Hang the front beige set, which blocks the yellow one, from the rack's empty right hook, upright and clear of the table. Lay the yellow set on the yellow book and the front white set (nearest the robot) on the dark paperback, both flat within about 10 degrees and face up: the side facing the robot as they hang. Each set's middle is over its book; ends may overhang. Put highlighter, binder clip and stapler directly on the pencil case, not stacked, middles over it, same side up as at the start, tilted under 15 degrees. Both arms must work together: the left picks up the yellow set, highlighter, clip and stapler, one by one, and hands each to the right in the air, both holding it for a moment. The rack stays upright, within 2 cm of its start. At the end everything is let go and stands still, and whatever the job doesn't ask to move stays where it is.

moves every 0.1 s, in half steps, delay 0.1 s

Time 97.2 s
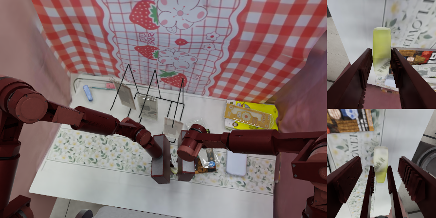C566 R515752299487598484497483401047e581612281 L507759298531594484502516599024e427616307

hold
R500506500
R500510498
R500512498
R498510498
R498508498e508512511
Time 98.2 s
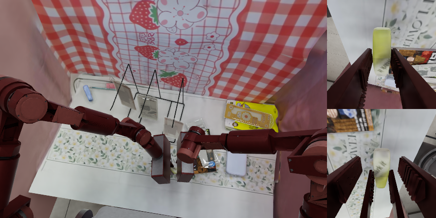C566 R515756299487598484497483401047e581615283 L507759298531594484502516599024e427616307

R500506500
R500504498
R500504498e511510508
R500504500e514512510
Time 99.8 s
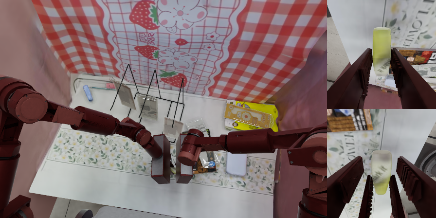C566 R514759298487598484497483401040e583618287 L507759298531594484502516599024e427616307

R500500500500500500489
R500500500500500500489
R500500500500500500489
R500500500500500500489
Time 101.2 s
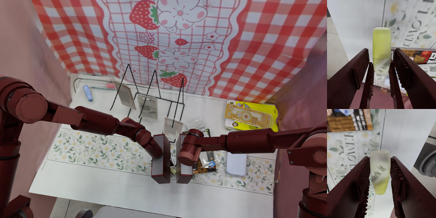C566 R514759298487598484498483401025e583618287 L507759298531594484502516599036e427616307

hold
hold
hold
L498492502500500500538
L496486503500500500538
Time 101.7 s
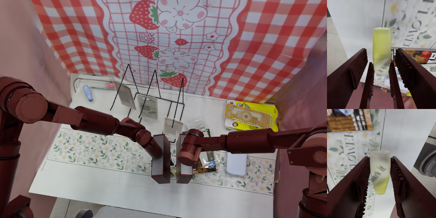C566 R514759298487598484498483401025e583618287 L507759298531594484502516599050e426616306

L496486503500500500515
L496488501
L498488500
Re511508506 L498488500
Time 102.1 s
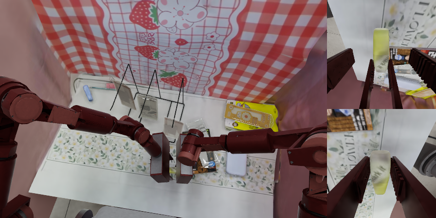C566 R514759298487598484498483401025e583619287 L506756299531594484502516599077e425614306

Re511508506 L496490503
R500494500 L496486503
R500488502 L494482503
R500484502 L494480503
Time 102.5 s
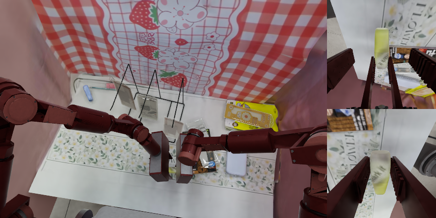C566 R514758298487598484498484401025e584619287 L506753299531594484502516599077e423612304

R500484500 L494478503
R500492500 L496488503
Le495502507
hold
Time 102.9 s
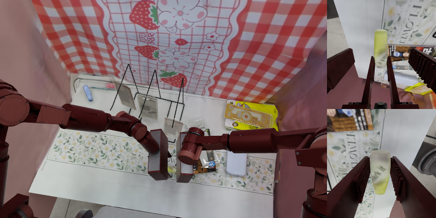C566 R514756298487598484498484401025e585618286 L505750300531594484502516599077e421610303

hold
hold
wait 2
R509504503498502500500e504500501
R528514514496506501500e510500501
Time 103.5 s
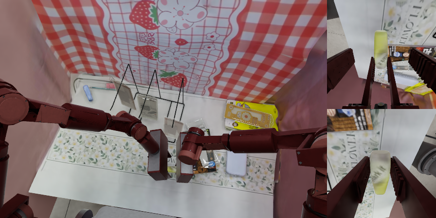C566 R514756298487598484498483401025e586618286 L505750300531594484502516599077e421610304

R555526530494512503500e516500500
R582536546495520505500e522500499
R606542561497524505500e524500498
R628544572501528506500e526500498
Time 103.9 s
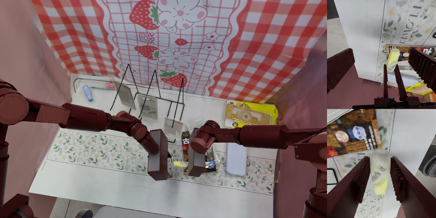C566 R529762306483597482488480403025e589618286 L505750300531594484502516599077e421610304

R646540581507530503500e526498496
R663534587512530500500e526498496
R670526584518528497500e524498496
R673516573519526493500e519496495
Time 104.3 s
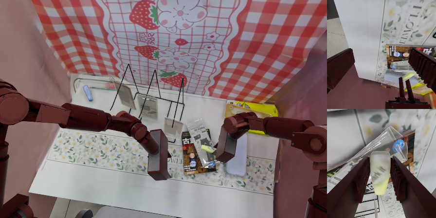C566 R561770324478597493469486406025e595618285 L505750300531594484502516599077e421610304

R653506560517522491500e516498496
R620502545513516490500e512498498
R572500524509508493500e508500499
R527500508e502498498
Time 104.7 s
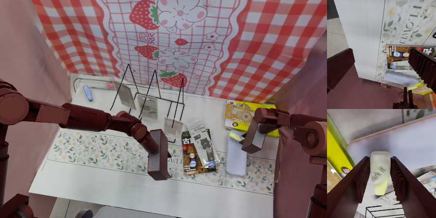C566 R589772335484598506456498410025e598617285 L505750300531594484502516599077e421610304

R506500501
hold
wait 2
R500508500
R500516500
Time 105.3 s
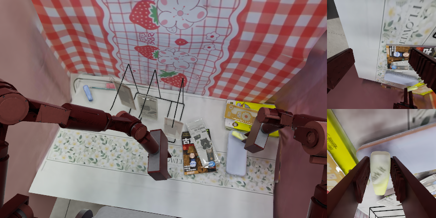C566 R592772336485598508455500411025e598617284 L505750300531594484502516599077e421610304

R498520498
R500522498
R500522498
R500520498
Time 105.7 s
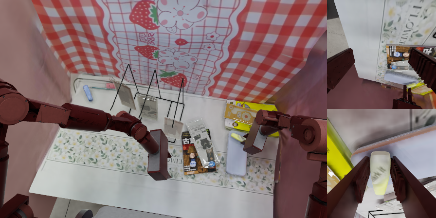C566 R592776335484598508454500411025e598620287 L505750300531594484502516599077e421610304

R500512500500500500514
R500504500500500500514
R500500500500500500505
hold
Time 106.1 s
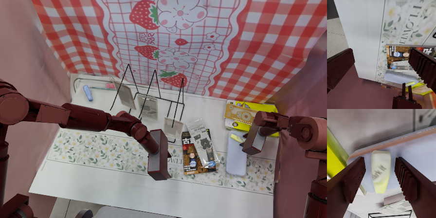C566 R592778335484598508454500411038e599621288 L505750300531594484502516599077e421610304

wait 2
R502488500
R504478497
R504474499500500500507
R502474500500500500507
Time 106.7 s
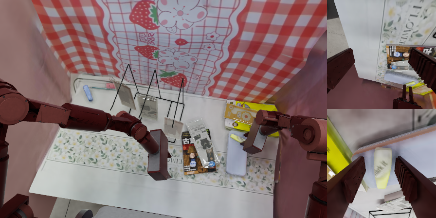C566 R592775336484598509455501411041e598620286 L505750300531594484502516599077e421610304

R502474500
R502474500
R502474500
R502474500
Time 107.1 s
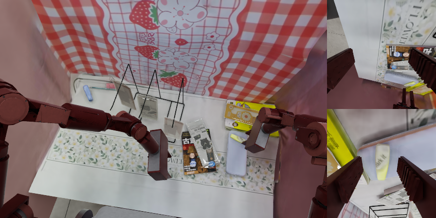C566 R593770336485598509455501411045e598616283 L505750300531594484502516599077e421610304

R502484500
R502496500
hold
hold
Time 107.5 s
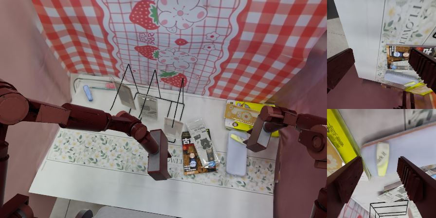C566 R593767336485598509455501411045e598614281 L505750300531594484502516599077e421610303

hold
L488502504499496504500e501496494
L456510517498484510500e500488484
L416516537495468519500e498476470
L380516552494452525500e495468454
L354506562494436527500e491460443
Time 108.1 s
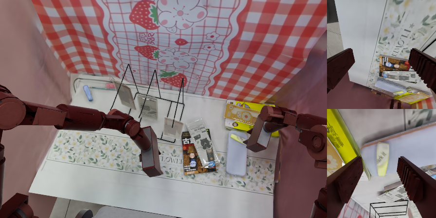C566 R593767336485598509455501411045e598614281 L492753305523596486482519597077e420607299

L338492569494422525500e488456433
L333474571497410519500e485456425
L336458569498404512500e482458420
L346444565501400504500e482462420
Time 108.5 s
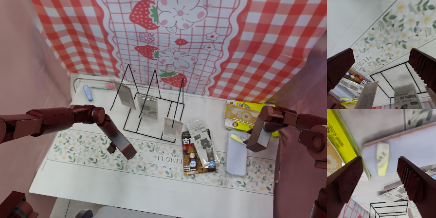C566 R593767336485598509455501411045e598614281 L456750320513599492427515566077e418598284

L361436559503402495500e480468420
L378430550506408489500e481474424
L397430544508418485500e480478430
L418438536508434483500e482484444
